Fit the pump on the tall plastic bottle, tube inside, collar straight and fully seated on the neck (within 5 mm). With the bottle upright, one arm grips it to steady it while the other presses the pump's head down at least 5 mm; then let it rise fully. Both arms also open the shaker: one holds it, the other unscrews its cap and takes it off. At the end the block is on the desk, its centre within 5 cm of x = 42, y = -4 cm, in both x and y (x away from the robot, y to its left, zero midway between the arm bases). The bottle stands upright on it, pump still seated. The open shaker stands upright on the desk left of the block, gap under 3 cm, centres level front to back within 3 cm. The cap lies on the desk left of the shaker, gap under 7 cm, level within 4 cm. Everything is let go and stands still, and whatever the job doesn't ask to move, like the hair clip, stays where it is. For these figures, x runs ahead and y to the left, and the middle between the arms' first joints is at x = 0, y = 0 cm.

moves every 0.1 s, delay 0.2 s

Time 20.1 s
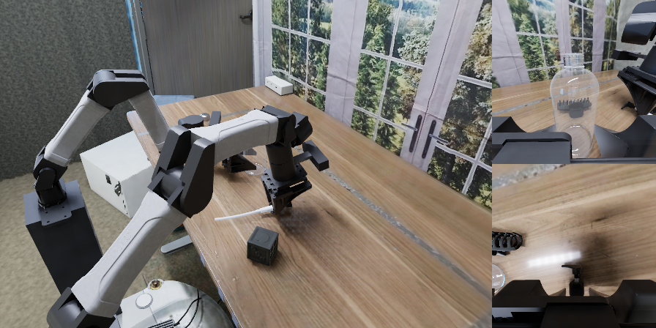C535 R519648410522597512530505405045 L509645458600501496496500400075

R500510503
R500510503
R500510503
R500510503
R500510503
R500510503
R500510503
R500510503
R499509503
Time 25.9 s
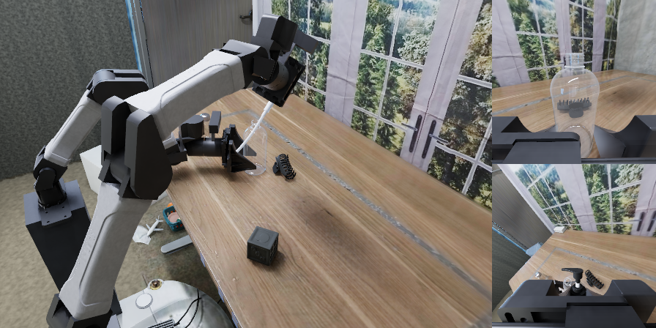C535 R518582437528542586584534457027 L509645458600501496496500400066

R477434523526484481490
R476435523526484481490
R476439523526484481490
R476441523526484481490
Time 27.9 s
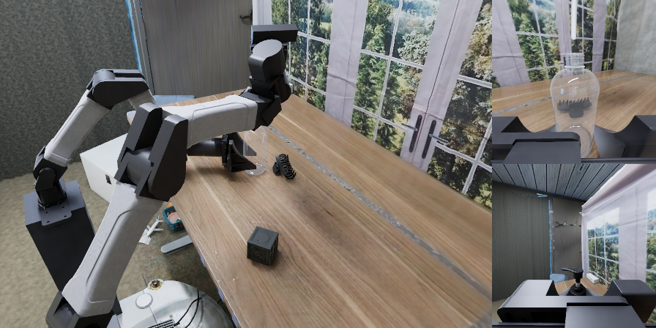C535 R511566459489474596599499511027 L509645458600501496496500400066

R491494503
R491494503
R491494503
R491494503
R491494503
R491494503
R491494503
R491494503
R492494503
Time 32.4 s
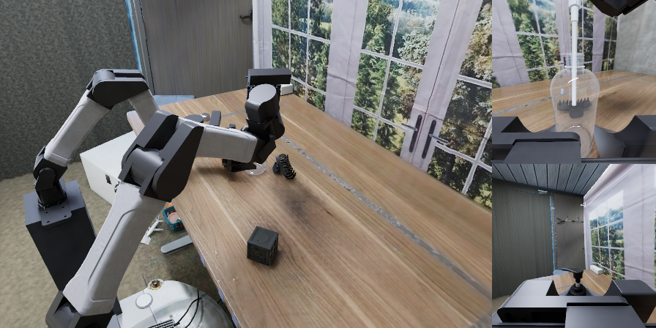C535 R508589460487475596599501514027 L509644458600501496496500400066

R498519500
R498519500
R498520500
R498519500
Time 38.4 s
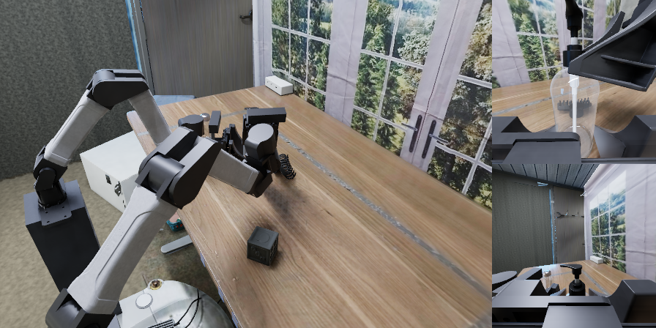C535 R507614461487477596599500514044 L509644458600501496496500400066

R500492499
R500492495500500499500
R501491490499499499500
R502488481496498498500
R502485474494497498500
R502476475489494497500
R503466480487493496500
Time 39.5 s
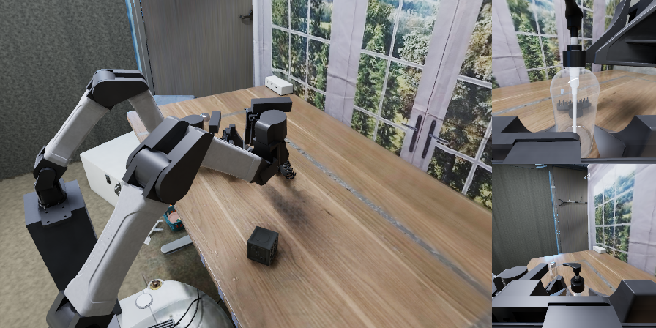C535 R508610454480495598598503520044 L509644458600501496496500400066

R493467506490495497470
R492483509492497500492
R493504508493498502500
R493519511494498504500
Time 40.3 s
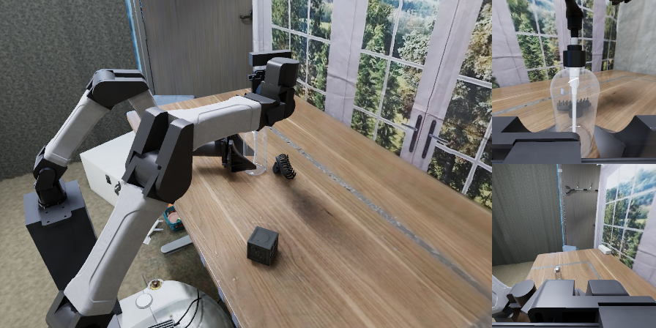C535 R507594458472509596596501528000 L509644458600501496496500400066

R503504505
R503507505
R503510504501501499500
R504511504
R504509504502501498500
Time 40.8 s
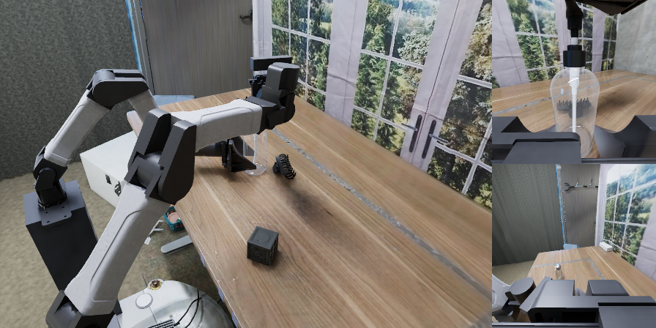C535 R507596459472510595596502528000 L509644458600501496496500400066

R504506505502501498500
R504505505502501498500
R504503505503501497500
R504503505503501497500
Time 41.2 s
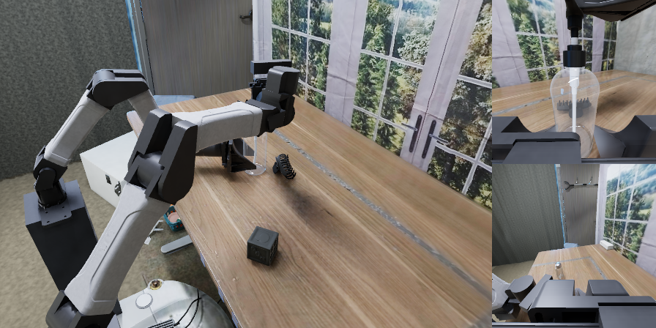C535 R506598458472511595596503528000 L509644458600501496496500400066

R504503505503501497500
R504503505503501498500
R504502505503501498500
R503503504
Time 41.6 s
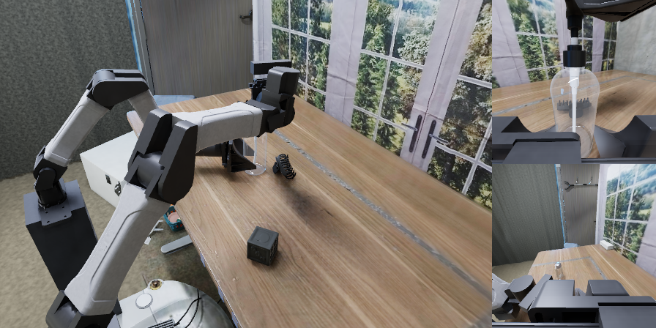C535 R507598459472511595596503528000 L509644458600501496496500400066

R503504504
R503505503
R503504503
R503503503
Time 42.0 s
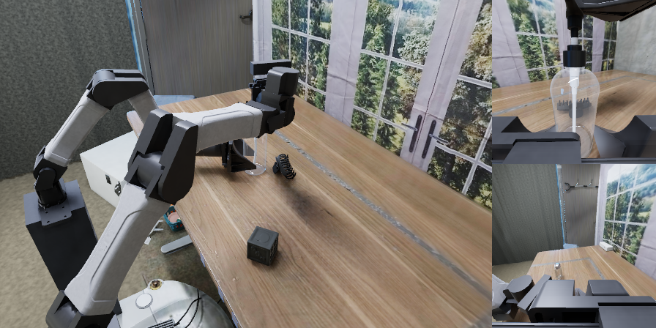C535 R507598459472510595596501528000 L509644458600501496496500400066

R503503503
R503503503
R503503503
R503503503
R503504503
R502504503
R502504503
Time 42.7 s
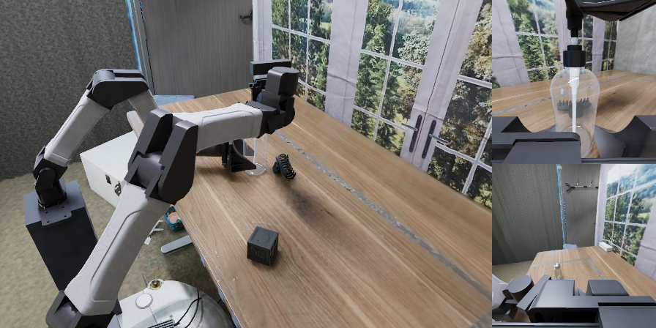C535 R507598459472509596596501528000 L509644458600501496496500400066

R502505503
R502505503
R502505503
R502505503
R502505503
R502505502
R502505502
R502508502499501501500
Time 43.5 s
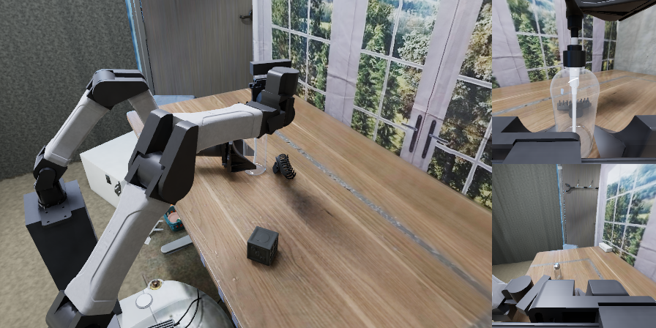C535 R507598459472509596596500528000 L509644458600501496496500400066

R502511502498502501500
R502518502496502503500
R502525502495502505500
R502532501493502506500
R501539501491502507500
R501539501491502507500
R501545500490502509500
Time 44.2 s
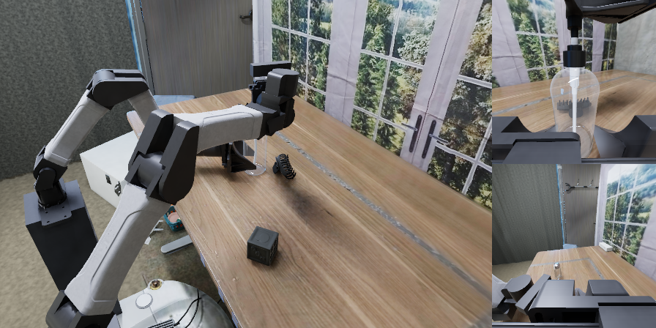C535 R507599459472509596596500528000 L509645458600501496496500400066

R501549500488502510500
R501553500487502511500
R501552499487502511500
R501555499486502511500
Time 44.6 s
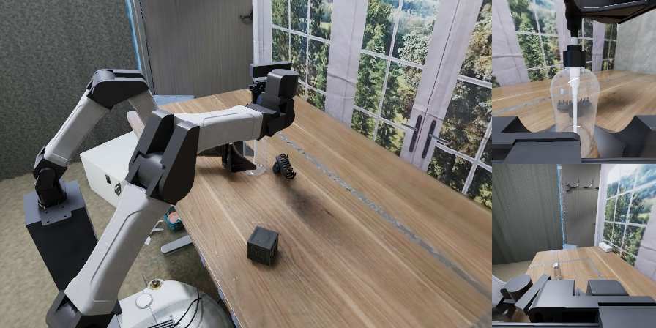C535 R507599459472509596596500528000 L509645458600502496496500400066

R501557499486502512500
R501558499485502512500
R501560498485502513500
R500560498484502513500
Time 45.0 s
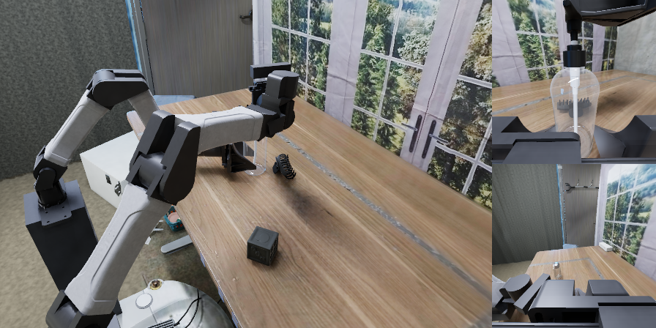C535 R507600460472509596596500528000 L509645458600502496496500400066

R500560498484503513500
R501561498484503513500
R500561497484503513500
R500561497484503513500
R501561497484503513500
R500561497484503513500
R500561497484503513500
R501561497484503513500
R501561497484503513500
R500561497484503513500
R500557497485503513500
R500552497486502512500
R500540498489502509500
R500527498492502507500
R500512498495502505500
R500498498497501502500
R500484495498501502500
R500471493498502501500
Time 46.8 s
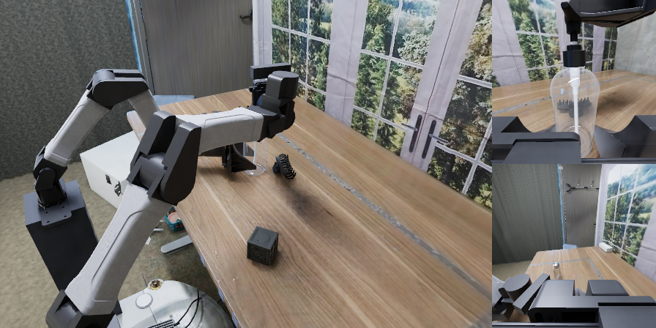C535 R507600460471508595596499529000 L509645458600502496496499400066

R500460485494504502540
R500447477492507501540
R501445465490510500540 L499503499
R499449454487512499540 L499505499497500502490
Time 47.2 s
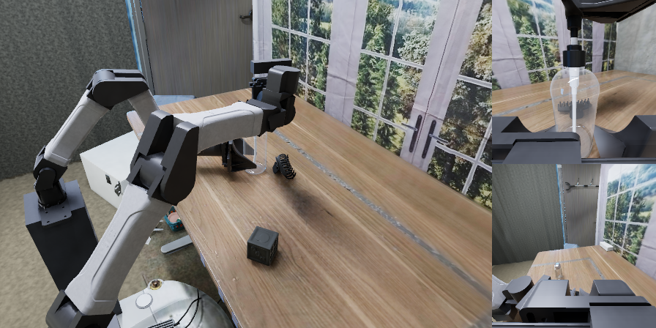C535 R507597459472511595596502528018 L509644458600500496496502400066

R497453453488511499527 L499505499497500502490
R501460449488512498517 L499505499497500502490
R503468445487512498500 L499505499497500502490
R502476443486512499500 L499505499497500502490
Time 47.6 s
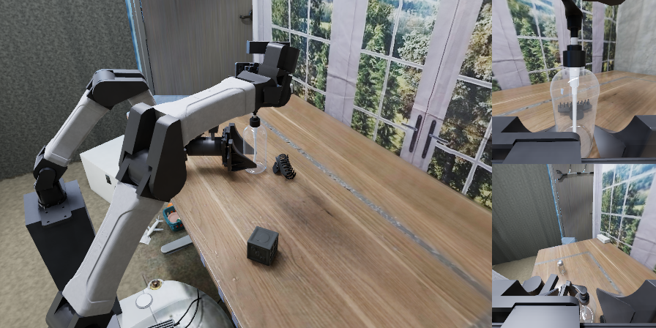C535 R505589451478523595598508521074 L509643458600499496496502400066

R501484441485512499500 L499505499498500502490
R500490440484511499500 L499505499498500502490
R498496439483511500500 L499505499498500502490
R498502439482510500500 L499505499498500502490
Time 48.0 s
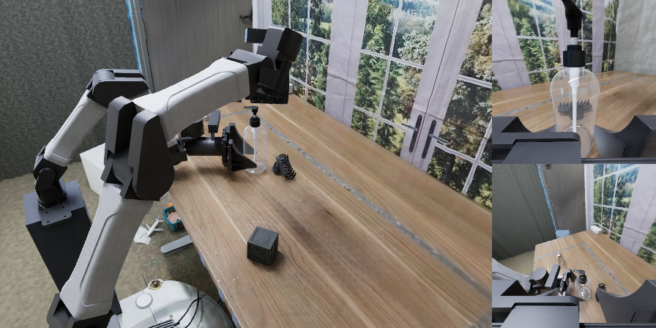C535 R506584438487535593599509511075 L509643458600499496496502400066

R498506439482510501500 L499505499498501502490
R498507439482510501500 L499505499
R497509440482510500500 L499505499
R497509441482510499500 L500505499
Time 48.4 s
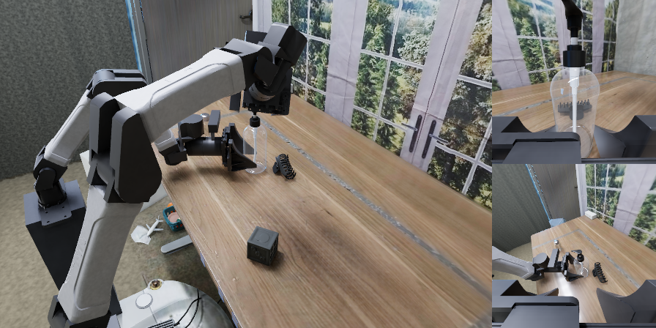C535 R506587423493550587599512501075 L509643458600499496496502400066

R497508443482509499500 L500505499
R498510445483509499500 L500505499
R499513445482509499500 L500505498
R498513448483509499500 L500505499
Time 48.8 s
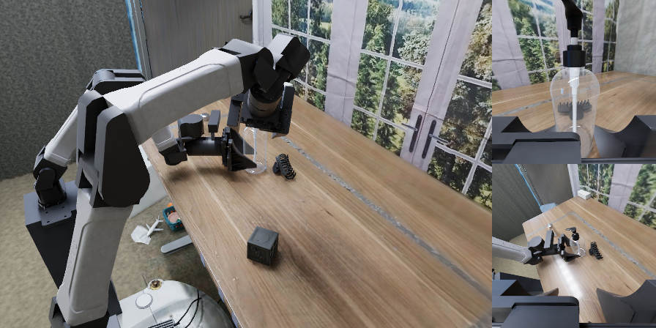C535 R506594409498564577599514491075 L509643458600499496496501400066

R500514451483508498500 L500505499
R500516452482508498500 L499505499
R501515453483508497500 L500505499
R502518455482508497500 L500505499
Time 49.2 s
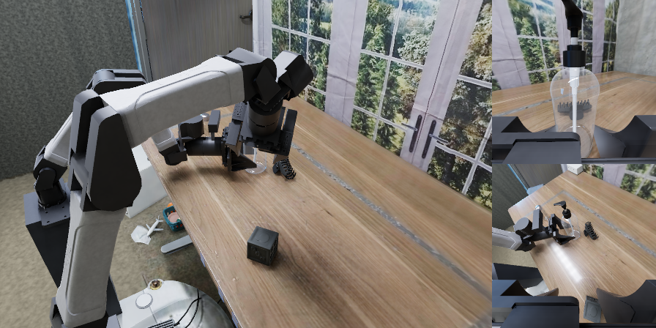C535 R506603397501576565597515482075 L509643458600499496496501400066

R503519456482509497500 L500505499
R503515461483508497500 L500505499
R504518463483508497500 L500505499
R506519466483508496500 L500505499
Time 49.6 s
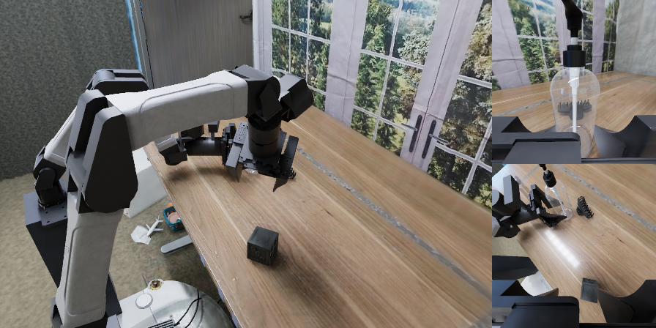C535 R506613387502587550596513473075 L509643458600499496496501400066

R506521469484508497500 L500504499
R508519475486507497500 L499503499
R510516482489507496500 L499502499
R510516486491507497500 L499502499
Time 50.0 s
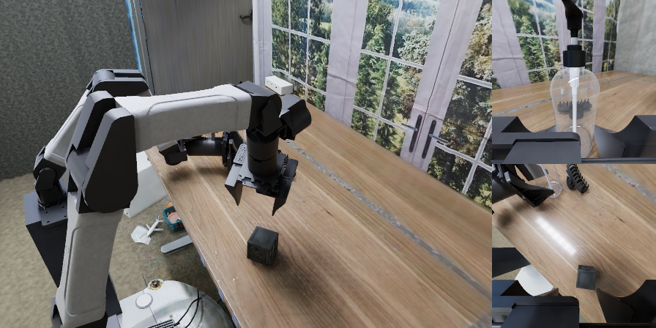C535 R506622379504594534594508468075 L509644458600500496496500400066

R509517489492506498500
R508515491493506498500
R508512493494505498500
R508506494496505498500
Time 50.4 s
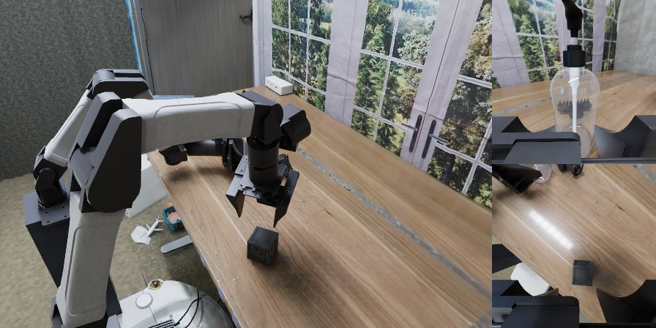C535 R507627376505596526593505465075 L509644458600501496496500400066

R508506495497505498500
R507507496497505498500
R506508496497505498500
R506509496497504498500
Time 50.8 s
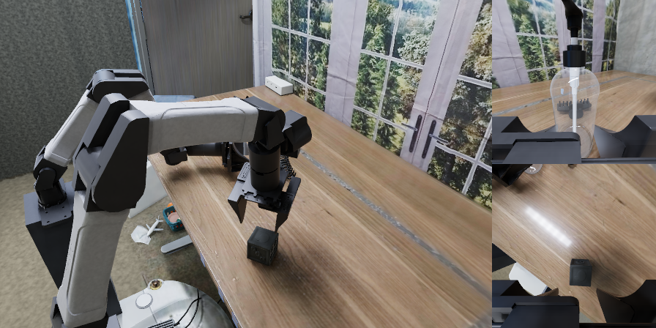C535 R507629374506597522593503463075 L509644458600501496496500400066

R505507496498504499500
R505504498498503498500
R505501498499503498500
R505501498499503498500
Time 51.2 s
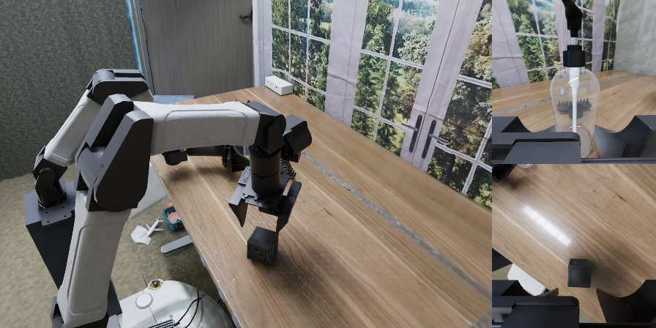C535 R508631374506598520592502462075 L509644458600501496496500400066

R504501498499503499500
R504501498499503499500
R504501498499503499500
R504500498499503499500
R504500498499503499500
R503500498499503499500
R503499498499503499500
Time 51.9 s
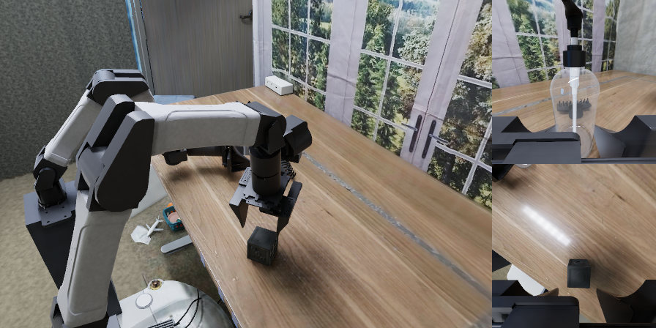C535 R508632374506598520592502462075 L509644458600501496496500400066

R503499499500503499500
R503499499
R503499499
R504499499
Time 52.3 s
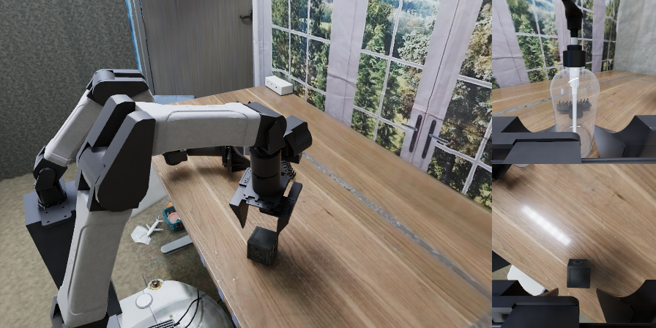C535 R508632374506598520592502461075 L509644458600501496496500400066

R503499499
R503499499
R504499499
R504499499
R503499499
R503499499
R504499499
R504499499
R504499499
R503499499
R504503499
R504506500
R504517502
R503524503
R504522502499502499500
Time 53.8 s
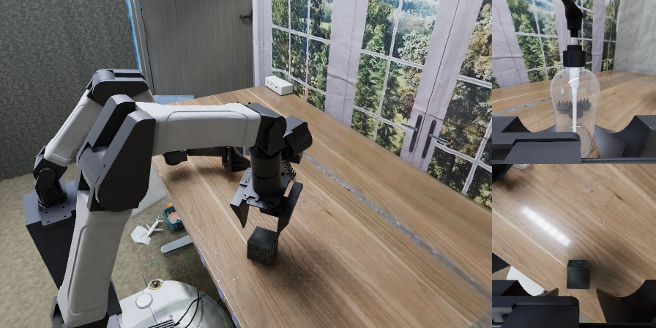C535 R509633374507598520592501460075 L509644458600501496496500400066

R505519503
R506515505501502497500
R506514506501502497500
R504512505
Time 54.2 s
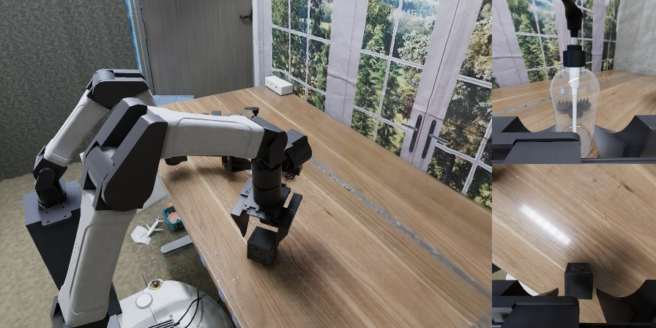C535 R509640374506598519591502459075 L509644458600501496496500400066

R504510505
R503509504
R502509504
R501510503
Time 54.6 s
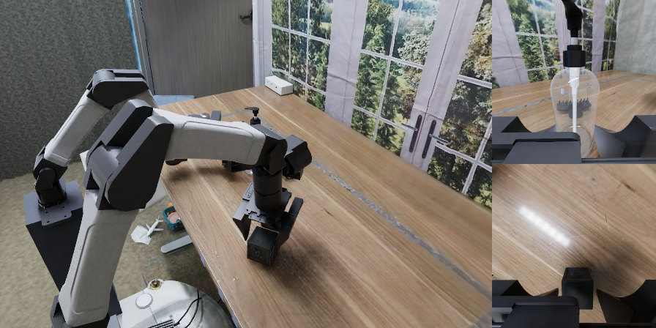C535 R510643375508598519591501458075 L509644458600501496496500400066

R501509503
R501508503
R501505502
R500503502
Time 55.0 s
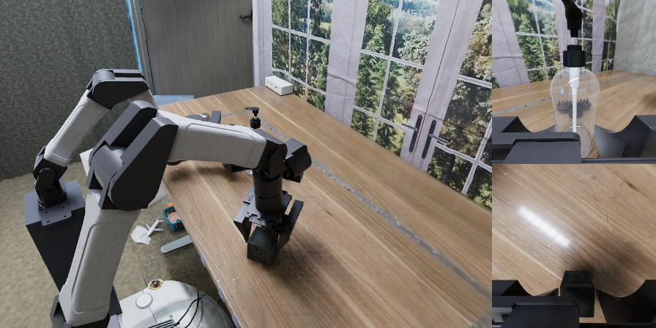C535 R510646376508598520591501458074 L509644458600501496496500400066

R500502501
R499502501
R499502501
R499502500
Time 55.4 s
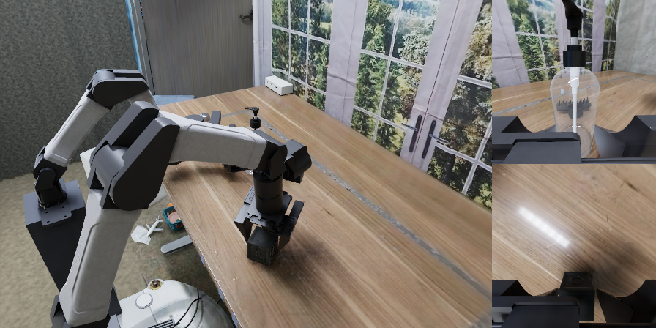C535 R510647376508598520591501458074 L509644458600501496496500400066

hold
hold
hold
hold
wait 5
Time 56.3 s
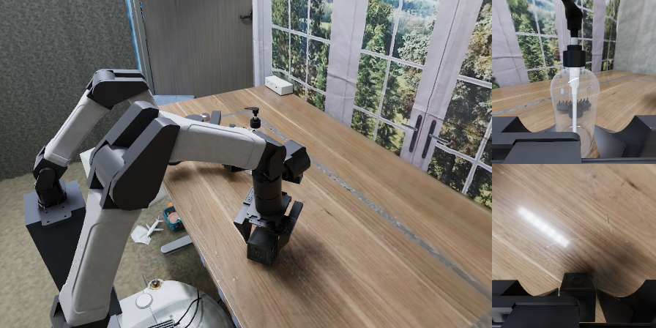C535 R510647376509598519591500458074 L509644458600501496496500400066

R500500500500500500460
R500500500500500500460
R500500500500500500469
R500500500500499500488
R500500500500499500488
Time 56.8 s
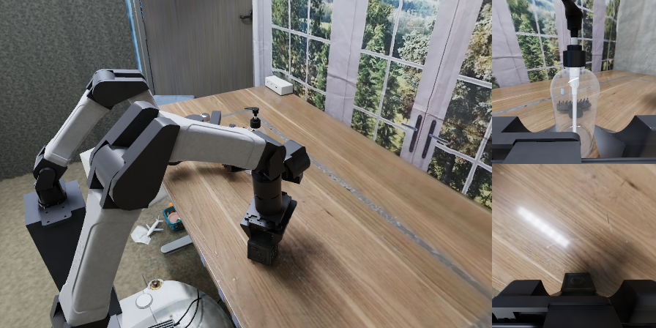C535 R510647376509598519591500458043 L509644458600501496496500400066

R500500500500500500488
R500497500
R500494500
R499483505500503500490
R497472509500506500490
R494462519501511500490
R491457527501515500490
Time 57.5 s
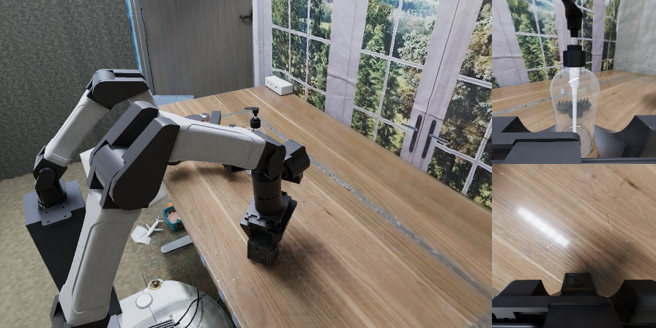C535 R510646376509598519590500457043 L509644458600501496496500400066

R490465522501514501490
R486475523499516503490
R482483524498518504490
R484486523498517504490
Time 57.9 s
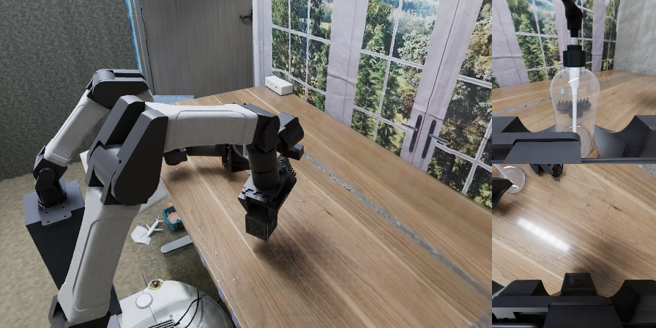C535 R509636386514597521585499447043 L509644458600501496496500400066

R483489528499517503490
R483491531499518502490
R486493530499518502490
R485501530500519502490
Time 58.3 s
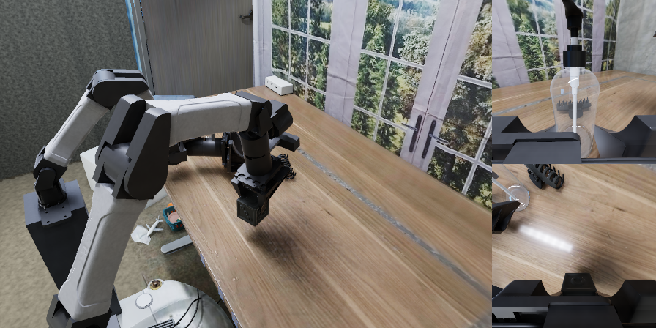C535 R504634396514597518577500436043 L509644458600501496496500400066

R485508529500520502490
R489507521499518502490
R493513520500517501490
R495516518501517500490
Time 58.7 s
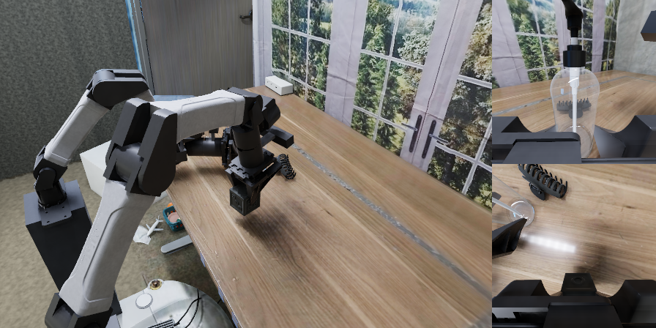C535 R500637406516598515566501424043 L509644458600501496496500400066

R498516513501514499490
R501516512502510499490
R502513508502506499490
R502510504501504499490
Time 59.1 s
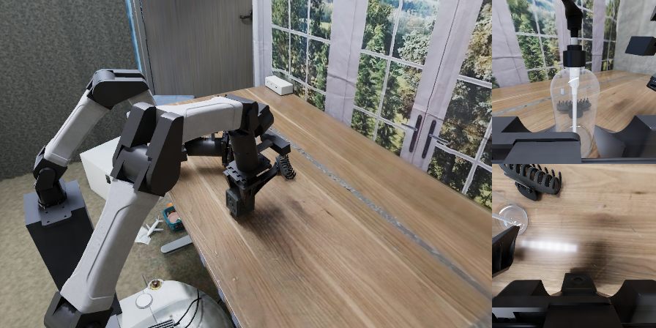C535 R497643411517598511554500416043 L509644458600501496496500400066

R502505502
R502502502
R501500502501501500532
R501500502501500500532
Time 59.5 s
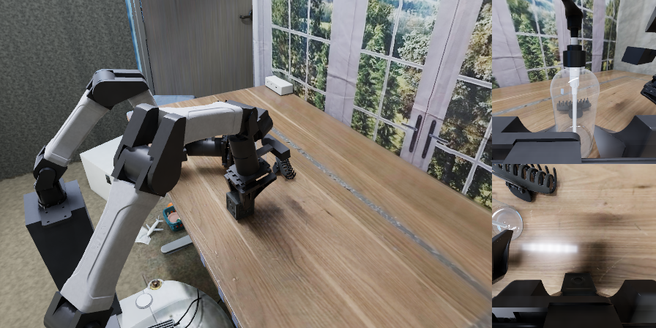C535 R497647412518598511551500414043 L509644458600501496496500400066

R500500501501500500524
hold
hold
R500498501
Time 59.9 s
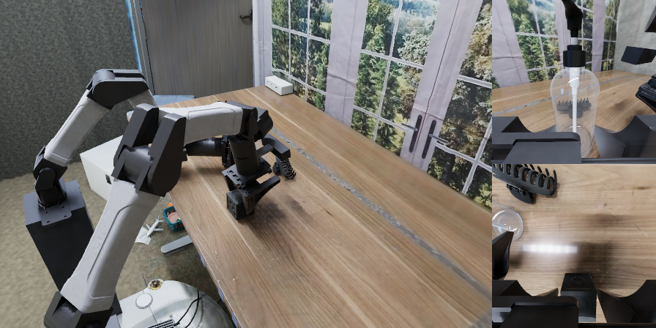C535 R498647412518598511551501414075 L509644458600501496496500400066

R501497502
R499493501
R498488500
R496475498
R493462497
R491450495502498498500
R491441495505497496500
R491441491509493493500 L500496500
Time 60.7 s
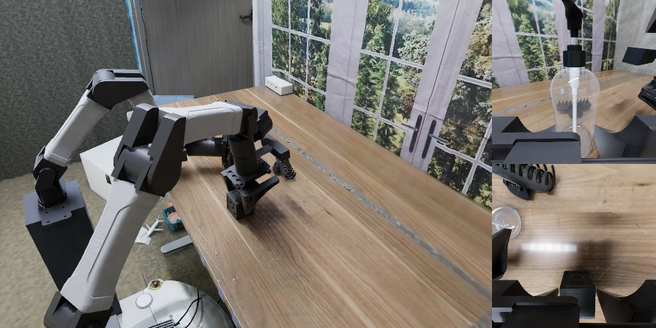C535 R497646412517598510551500414074 L509644458600501496496500400066

R493442488512489489500 L500491500
R494451483514485487500 L499479498
R498460486516483485500 L499466496
R502468488518482485500 L496454489
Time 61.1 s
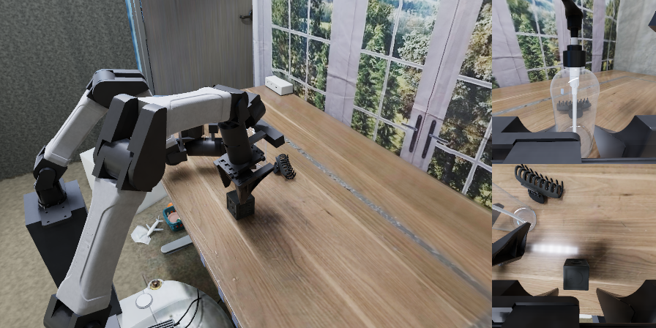C535 R493634408521597516555502416074 L509644458600501496496500400066

R505470488519481484500 L495444484
R507471495517484487500 L496453483
R508470495517485487500 L495465476499500502490
R508470494518485487500 L492477472498499505490
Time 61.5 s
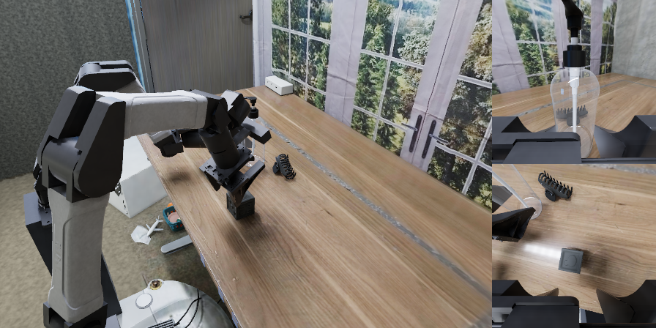C535 R490631399528592528567503426074 L507633455600499495495501400066

R503474489516485489500 L490484472498498506490
R502475485516484489500 L490481468498498504490
R503474484517483487500 L490478467499497503490
R502477483516484488500 L490479470499497503490
